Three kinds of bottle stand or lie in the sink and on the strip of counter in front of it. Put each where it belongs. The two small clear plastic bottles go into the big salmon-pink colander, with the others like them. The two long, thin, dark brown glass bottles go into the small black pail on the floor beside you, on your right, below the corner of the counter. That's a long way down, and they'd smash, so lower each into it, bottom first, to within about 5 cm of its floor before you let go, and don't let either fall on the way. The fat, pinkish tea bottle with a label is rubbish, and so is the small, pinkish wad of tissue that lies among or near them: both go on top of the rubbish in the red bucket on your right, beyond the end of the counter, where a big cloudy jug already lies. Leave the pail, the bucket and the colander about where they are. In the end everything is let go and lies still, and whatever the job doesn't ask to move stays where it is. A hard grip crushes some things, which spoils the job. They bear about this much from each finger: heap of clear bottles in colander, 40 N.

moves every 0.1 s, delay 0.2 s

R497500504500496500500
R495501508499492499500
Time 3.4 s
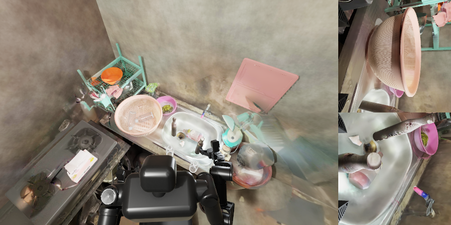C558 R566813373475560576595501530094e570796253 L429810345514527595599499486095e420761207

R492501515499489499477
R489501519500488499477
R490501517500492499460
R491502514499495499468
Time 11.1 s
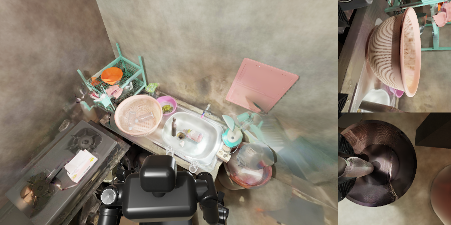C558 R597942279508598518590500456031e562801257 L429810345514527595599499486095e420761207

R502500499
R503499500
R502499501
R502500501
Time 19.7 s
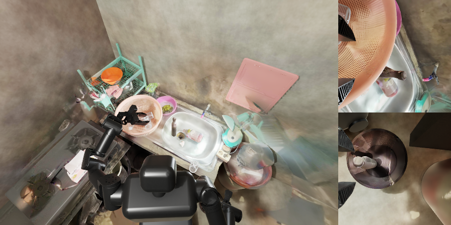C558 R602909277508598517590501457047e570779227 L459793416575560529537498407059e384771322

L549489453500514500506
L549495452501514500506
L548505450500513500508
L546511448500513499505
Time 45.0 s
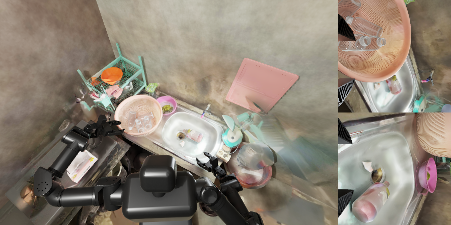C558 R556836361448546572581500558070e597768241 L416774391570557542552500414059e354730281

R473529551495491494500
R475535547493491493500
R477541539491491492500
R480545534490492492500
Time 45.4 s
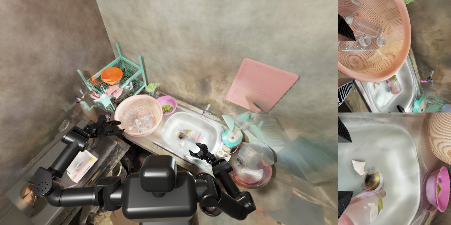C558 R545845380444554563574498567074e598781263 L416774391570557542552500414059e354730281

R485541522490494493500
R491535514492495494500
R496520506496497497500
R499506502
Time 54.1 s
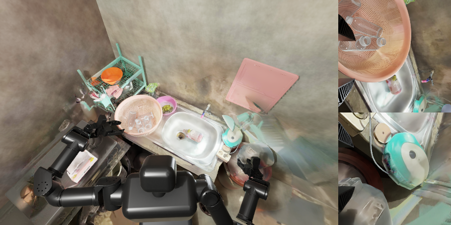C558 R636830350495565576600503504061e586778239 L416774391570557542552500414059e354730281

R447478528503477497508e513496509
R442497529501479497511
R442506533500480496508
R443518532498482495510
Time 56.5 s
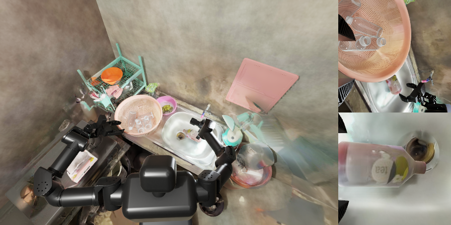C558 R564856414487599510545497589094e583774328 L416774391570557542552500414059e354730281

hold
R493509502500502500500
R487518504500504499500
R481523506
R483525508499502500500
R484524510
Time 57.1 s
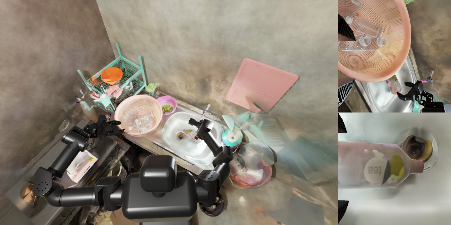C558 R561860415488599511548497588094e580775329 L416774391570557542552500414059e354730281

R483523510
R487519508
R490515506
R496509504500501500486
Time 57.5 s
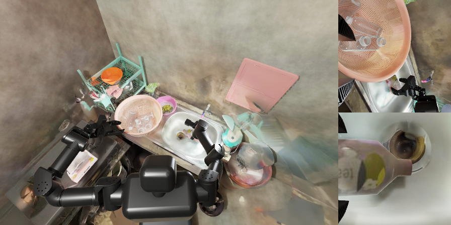C558 R553871418487599510549497587094e568777334 L416774391570557542552500414059e354730281

R498504501500501500486
R499501501500500500488
R498500501501500500493
R498501500500500500493
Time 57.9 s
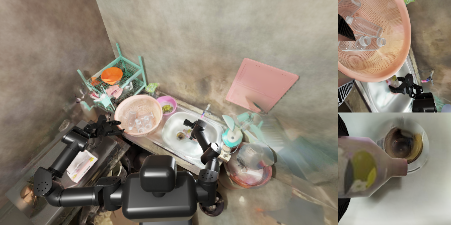C558 R552874420488599510550498587087e562777337 L416774391570557542552500414059e354730281

R499501499500500500493
hold
hold
hold
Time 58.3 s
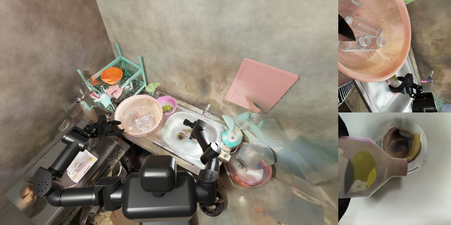C558 R551874420488599510549497587087e562777336 L416774391570557542552500414059e354730281

hold
R500486496500500501506
R500471494
R499460491503501503500
R494456486504502505500
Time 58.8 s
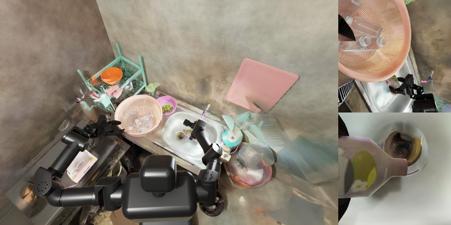C558 R552870418487599509550498587087e567778334 L416774391570557542552500414059e354730281

R495457476504502507500
R493456473505502508500
R497456465505503509500
R496454460506503510500
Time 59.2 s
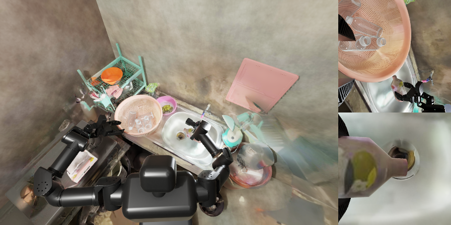C558 R551854410480597514554498584087e582778324 L416774391570557542552500414059e354730281

R501455455506503509500
R503456451506502509500
R509459451505501508500
R513463452504500506500
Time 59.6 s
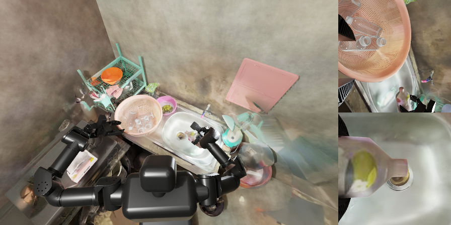C558 R551836392468592522558501582087e596778305 L416774391570557542552500414059e354730281

R517469455503499504500
R519474457502498504500
R525479457502497503500
R529482457501497501500
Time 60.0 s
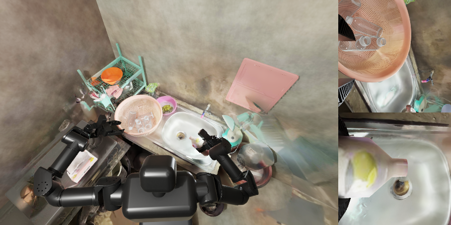C558 R557822373459588525557503582087e605775282 L416774391570557542552500414059e354730281

R537488453500497500500
R543492451500496500500
R549501452498497500500
R552507455498498499500
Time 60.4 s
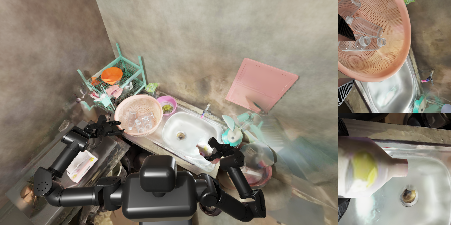C558 R570815354455586523551503586087e605770258 L416774391570557542552500414059e354730281

R553514458498498498500
R554519460498498497500
R555523464498499497500
R555527467498499496500e501485490
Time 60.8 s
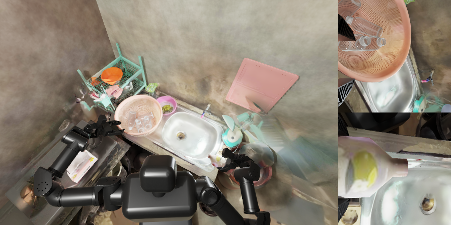C558 R588818338455587519546505589087e599766241 L416774391570557542552500414059e354730281

R555531472499499495500e506486498
R554534475499499494500
R553538482500499492500
R551541488501499491500
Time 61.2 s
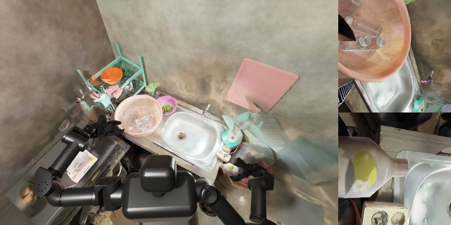C558 R613831324461591516543502590087e599761238 L416774391570557542552500414059e354730281

R549544497502500490500
R548546503503500489500
R543548510504500487500
R541550514504501486500
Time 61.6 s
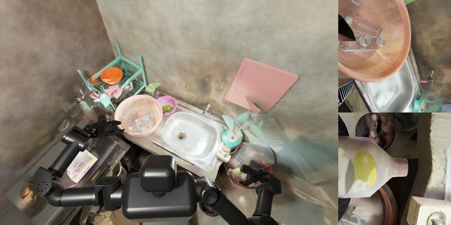C558 R635848321475595519542493591087e603763245 L416774391570557542552500414059e354730281

R534552518504501487500
R531553520505502488500
R522552518504502491500
R516550515503502493500
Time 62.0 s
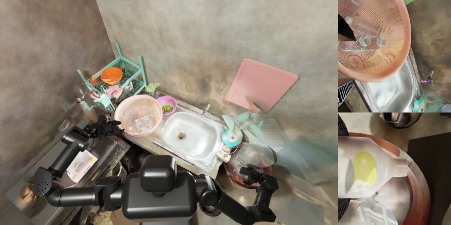C558 R652870327495596526540478589087e605769258 L416774391570557542552500414059e354730281

R509539512502501495500
R504530507
R500516505
R500503504
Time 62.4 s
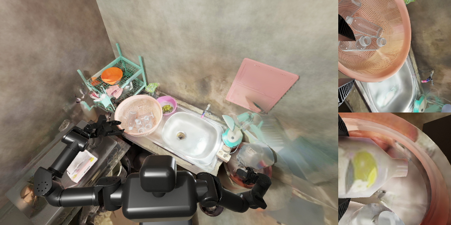C558 R658887332505595530539470587087e604777274 L416774391570557542552500414059e354730281

R500500502
hold
R499499503
R499499503
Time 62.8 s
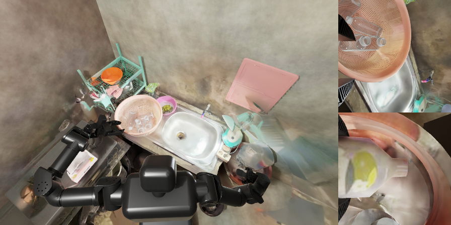C558 R659891332505595530539470587087e603778283 L416774391570557542552500414059e354730281

hold
hold
hold
hold
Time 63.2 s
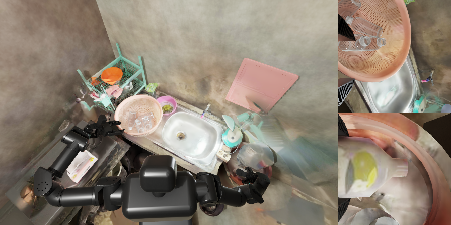C558 R658891333505595530539470587087e603778283 L416774391570557542552500414059e354730281

hold
R500500500500500500514
R500500500500500500507
R500500500500500500506
hold
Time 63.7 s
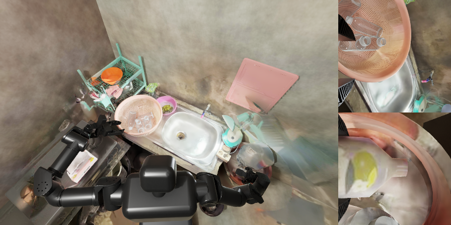C558 R658891333505595530539470587089e603778283 L416774391570557542552500414059e354730281

hold
hold
hold
hold
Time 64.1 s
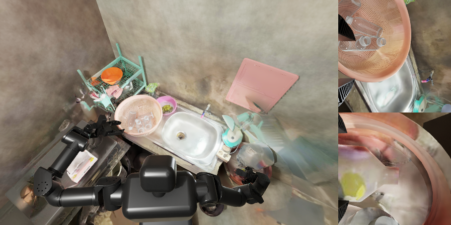C558 R658891333505595530539470587094e603778280 L416774391570557542552500414059e354730281

R499486497501501500500
R497471494
R492461486501502501500
R489456485502504502500
R484452479502508504500
R480448478503511505500
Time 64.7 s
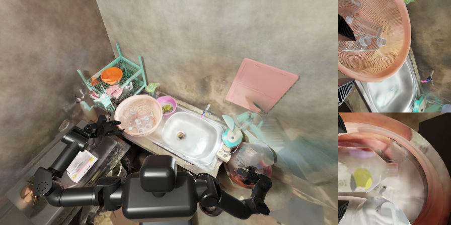C558 R657880331505595532543469585094e604774265 L416774391570557542552500414059e354730281

R476447477505514506500
R473448477506517506500
R477460480506514505500
R481469486506511504500
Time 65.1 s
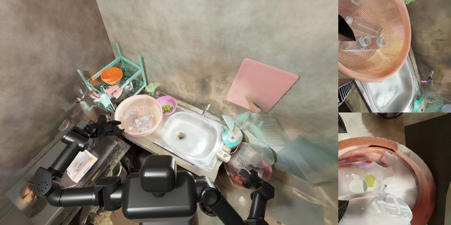C558 R648858320503593536562470573094e595768239 L416774391570557542552500414059e354730281

R490484493503506502500
R497495498
hold
hold
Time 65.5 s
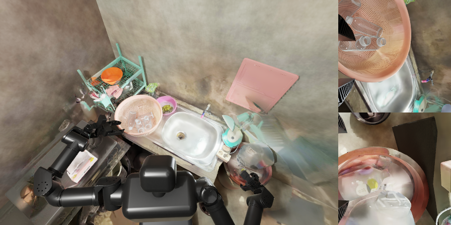C558 R642848315503591541572469562094e585766227 L416774391570557542552500414059e354730281

hold
hold
hold
hold
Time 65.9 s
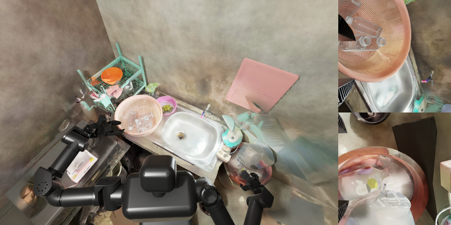C558 R642848315503591541572469562094e585766227 L416774391570557542552500414059e354730281

hold
hold
hold
hold
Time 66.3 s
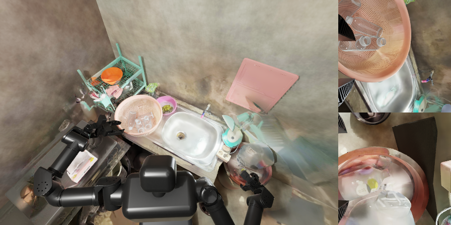C558 R642848315503591541572469562094e585766227 L416774391570557542552500414059e354730281

hold
hold
hold
hold
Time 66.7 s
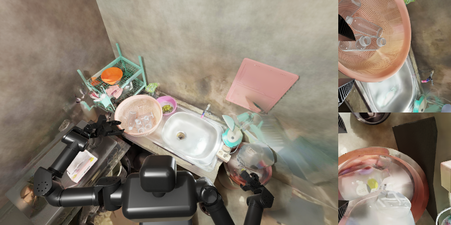C558 R642848315503591541572469562094e585766227 L416774391570557542552500414059e354730281

done
